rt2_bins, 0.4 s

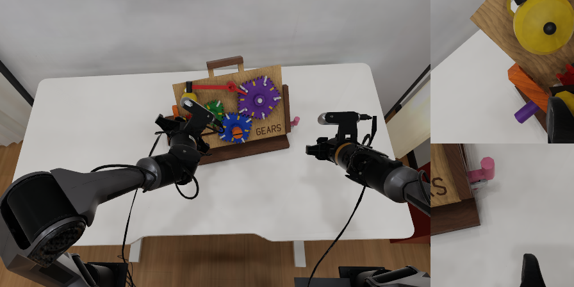R 329 -254 167, 56 -1 -83, -2 -100 0, 39. L 380 121 198, 76 16 -64, -31 -77 -56, 17. Camera 14 -10 873, 41 6 -91, 2 -100 -6

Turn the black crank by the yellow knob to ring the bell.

0 128 128 128 128 128 128 153 133 122 129 127 128 127 219
